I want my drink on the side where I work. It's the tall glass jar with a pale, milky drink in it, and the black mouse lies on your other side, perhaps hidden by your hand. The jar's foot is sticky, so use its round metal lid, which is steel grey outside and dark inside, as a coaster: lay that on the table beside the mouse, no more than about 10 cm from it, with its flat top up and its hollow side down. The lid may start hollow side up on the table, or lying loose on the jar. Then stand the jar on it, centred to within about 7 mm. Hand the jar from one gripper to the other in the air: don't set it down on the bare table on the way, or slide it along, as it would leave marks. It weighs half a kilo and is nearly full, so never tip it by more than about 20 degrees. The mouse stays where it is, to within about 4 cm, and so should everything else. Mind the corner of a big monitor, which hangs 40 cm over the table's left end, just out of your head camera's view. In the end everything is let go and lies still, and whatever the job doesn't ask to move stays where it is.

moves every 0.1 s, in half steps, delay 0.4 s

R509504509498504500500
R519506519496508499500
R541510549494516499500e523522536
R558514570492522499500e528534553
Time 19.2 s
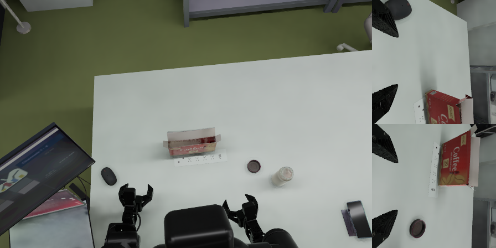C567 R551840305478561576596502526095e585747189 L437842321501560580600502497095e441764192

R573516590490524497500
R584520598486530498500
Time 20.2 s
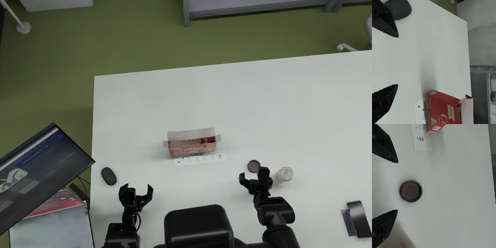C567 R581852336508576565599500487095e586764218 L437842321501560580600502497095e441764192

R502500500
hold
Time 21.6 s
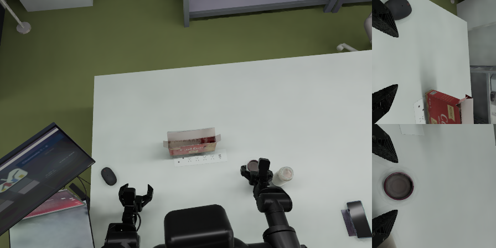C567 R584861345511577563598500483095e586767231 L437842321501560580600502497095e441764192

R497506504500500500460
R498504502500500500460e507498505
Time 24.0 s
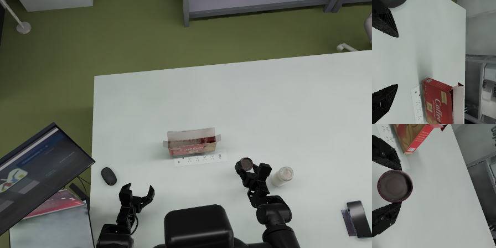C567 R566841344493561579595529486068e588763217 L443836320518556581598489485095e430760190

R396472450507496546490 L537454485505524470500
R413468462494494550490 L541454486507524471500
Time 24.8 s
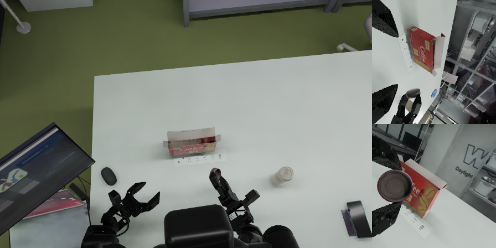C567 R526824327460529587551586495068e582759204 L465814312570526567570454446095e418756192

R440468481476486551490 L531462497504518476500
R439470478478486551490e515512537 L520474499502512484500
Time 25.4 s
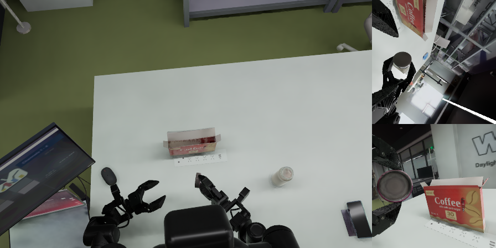C567 R504813319432517571496596473068e588760209 L478800307589498546536442427095e416760201

R446476484481488542490 L495502503
R461482488487492530490 L495502503
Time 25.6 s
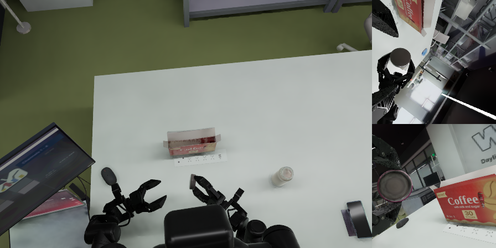C567 R498810316426509566479591464068e589761214 L479799306590495544533442426095e417761202

R474492496491494517490 L495502503
R486496498495498507490e502504516 L495504503
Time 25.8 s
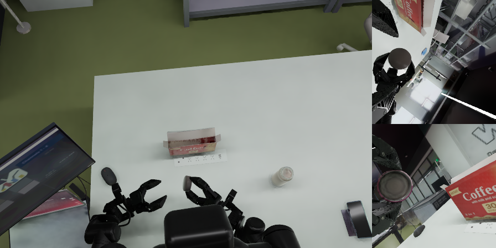C567 R492807313421500562465582455068e587763218 L479799307590495543533442426095e417761202

R494498499e506500511
R496500497
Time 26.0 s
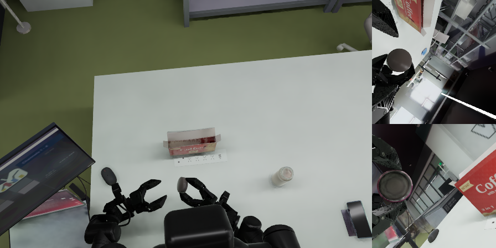C567 R487804312420493559456574449068e585765221 L479798307590495544533441426095e417761202

hold
hold
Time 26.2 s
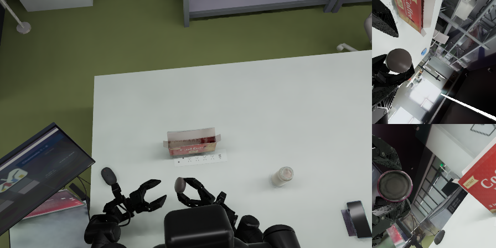C567 R485804311419490558453570446068e584766223 L479799307590495544533441427095e416761202

hold
hold
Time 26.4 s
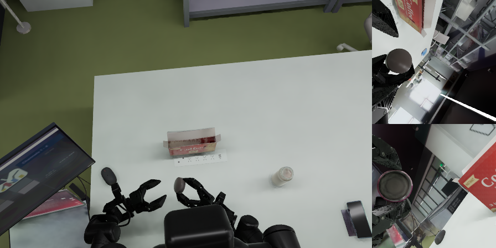C567 R484804311419491558453570446068e585766223 L479799307590495544533440427095e416761203

L504500501
L510502502
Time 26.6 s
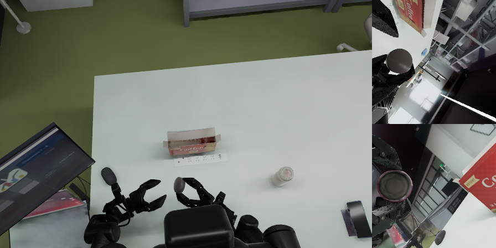C567 R484803311419490558453570446068e585766223 L479799307590495544533440427095e416761203

L521502505
L529504509
L539506510
L545508511
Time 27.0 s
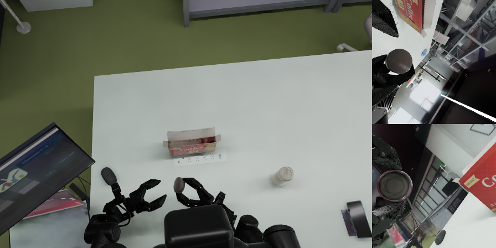C567 R484803311419490558453570446068e585766224 L479799307589495544533440427095e416761203

L543506511
L537506510
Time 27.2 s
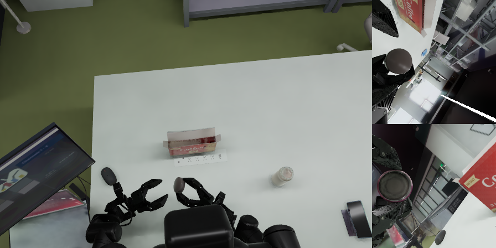C567 R484803311419490558453570446068e585766224 L481799308589495545533440427095e417761203

L525504506
L516502502
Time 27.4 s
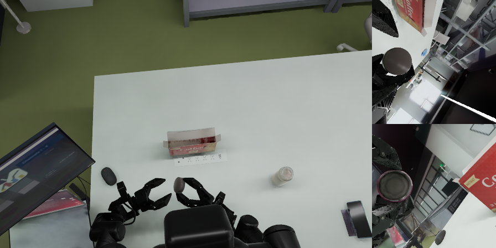C567 R484803311419490558453570446068e585766224 L485800309589496545533440427095e418763204

L508502501502500500460
L504502501502500500460
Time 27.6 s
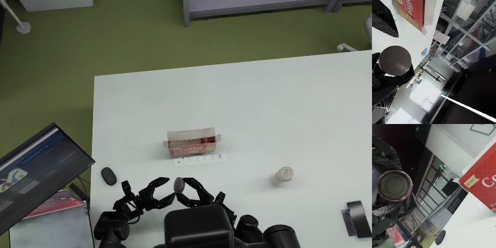C567 R484803311419490558453570446068e585766224 L489801310589495544533440427095e420764205

L502500500500500500460
L502500500500500500460
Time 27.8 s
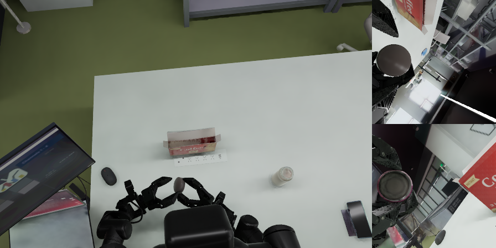C567 R484803311419490558453570446068e585766224 L491801311590495544533440427095e422765206

L502498498500500500460
L502498498500500500460
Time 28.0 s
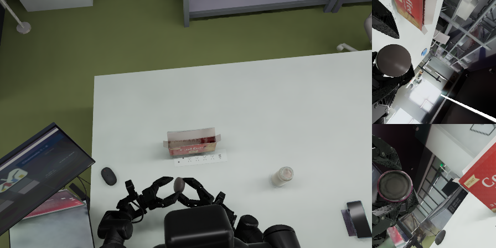C567 R484803311419490558453570446068e585766224 L492802311589495545533441427083e422765206

L502498498500500500460
hold
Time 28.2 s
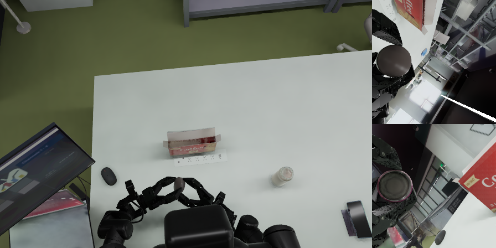C567 R484803311419490558453570446068e585766224 L492802311589495545534441427067e422765206

hold
hold
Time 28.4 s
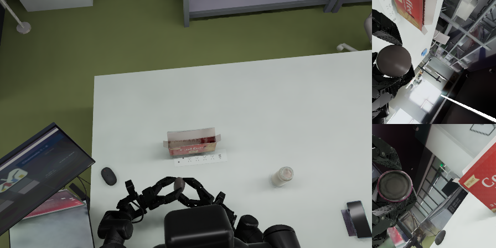C567 R484803311419490558453570446068e585766224 L492802311589495545534441427067e422765206

hold
R500500498500500500528
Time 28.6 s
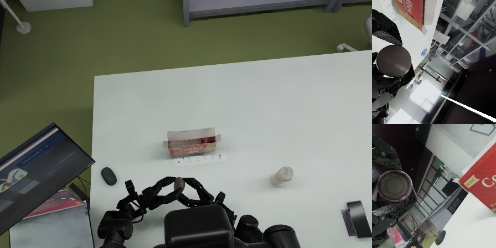C567 R484803311419490558453570446068e585766224 L492802311589496545534441427067e422765206

R500500498500500500528
R500500500500500500525
R500500500500500500514 L498502502
hold
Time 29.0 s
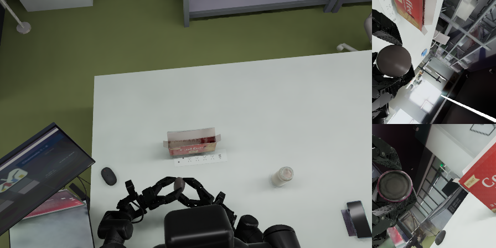C567 R484803311419490558453570446068e585766224 L492802311589496545534441427067e422765206

hold
hold
